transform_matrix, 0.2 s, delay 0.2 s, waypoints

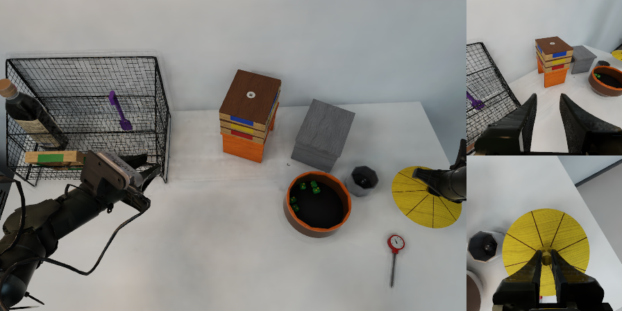R 302 -457 124, 31 -17 -93, -47 -88 1, 14. L 329 162 246, 68 -61 -41, -67 -74 -1, 30. Camera 25 15 792, 50 -3 -87, -5 -100 0
right matrix: 0.827 -0.467 0.315 0.302 -0.434 -0.884 -0.173 -0.457 0.359 0.007 -0.933 0.124; gripper: 0.014
left matrix: 0.296 -0.673 0.678 0.329 -0.281 -0.740 -0.611 0.162 0.913 -0.010 -0.408 0.246; gripper: 0.030

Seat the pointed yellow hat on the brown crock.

right matrix: 0.913 -0.141 0.383 0.302 -0.124 -0.990 -0.070 -0.347 0.389 0.017 -0.921 0.162; gripper: 0.000
left matrix: 0.309 -0.671 0.674 0.329 -0.280 -0.741 -0.610 0.162 0.909 0.000 -0.417 0.246
